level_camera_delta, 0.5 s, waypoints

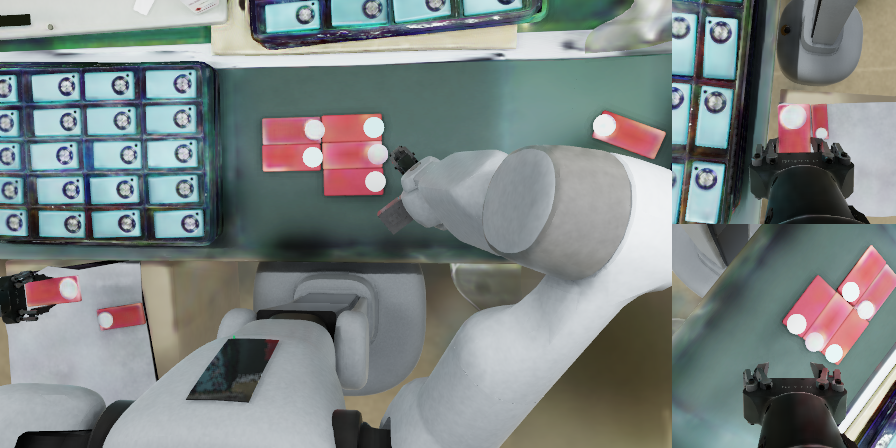R 25 1008 24, -11 98 14, -62 -18 76, 72. L -728 982 -230, 10 99 -6, 13 -7 -99, 55. Camera 1215, -12 99 -8, 99 12 0

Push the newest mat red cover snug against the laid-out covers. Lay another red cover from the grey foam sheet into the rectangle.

R618496514500437489501 L608456546498503500459
